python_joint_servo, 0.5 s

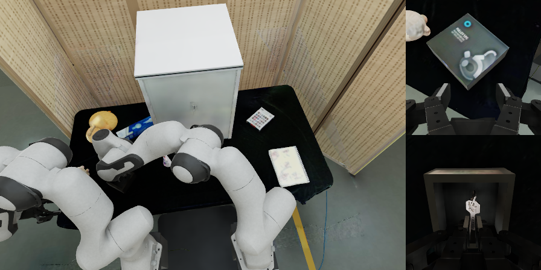R joints 40 45 22 -91 -7 133 50, 331 359 64, -17 8 -98, -55 -83 2, 6. L joints 31 28 43 -125 -45 110 120, 216 641 79, 27 -49 -83, -88 -48 0, 56. Camera -158 -39 1191, 52 -4 -85, -11 -99 -2
right.servo_j([0.703, 0.789, 0.388, -1.593, -0.118, 2.315, 0.869])
right.gripper.move(0.006)
left.servo_j([0.536, 0.490, 0.745, -2.185, -0.790, 1.913, 2.096])
left.gripper.move(0.056)

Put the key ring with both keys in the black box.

right.servo_j([0.709, 0.814, 0.389, -1.603, -0.120, 2.372, 0.858])
right.gripper.move(0.022)
